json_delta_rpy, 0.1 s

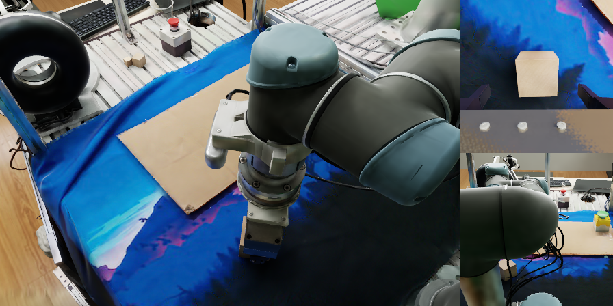R 325 153 96, -1 -1 -100, 66 -75 0, 110. Camera 178 361 629, 45 -40 -79, -64 -77 2

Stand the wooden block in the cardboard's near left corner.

{"arm": {"position": {"x": 0.0, "y": 0.0, "z": -10.3}, "rotation": {"roll": 0.0, "pitch": 0.0, "yaw": 0.4}, "grip": 1.00}}
